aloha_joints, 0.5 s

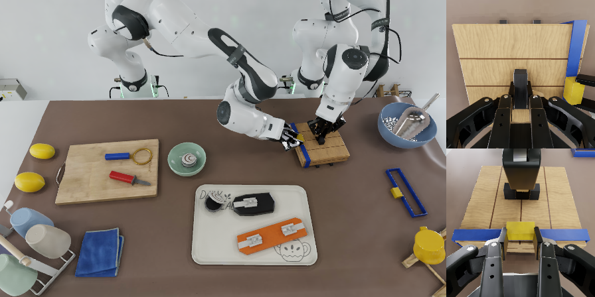R joints 32 35 21 -97 72 151 -111, 418 256 65, -13 81 -57, 99 16 0, 34. L joints -22 -17 8 -151 4 135 -21, 407 342 65, 1 1 -100, 13 -99 -1, 19. Camera 1044 -44 891, -58 3 -81, 3 100 1
[-0.382, -0.295, 0.135, -2.631, 0.068, 2.359, -0.363, 0.21, 0.566, 0.617, 0.372, -1.699, 1.254, 2.632, -1.935, 0.38]

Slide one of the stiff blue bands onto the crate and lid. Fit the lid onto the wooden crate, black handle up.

[-0.392, -0.274, 0.124, -2.615, 0.060, 2.356, -0.378, 0.00, 0.649, 0.689, 0.346, -1.579, 1.178, 2.672, -1.813, 0.00]
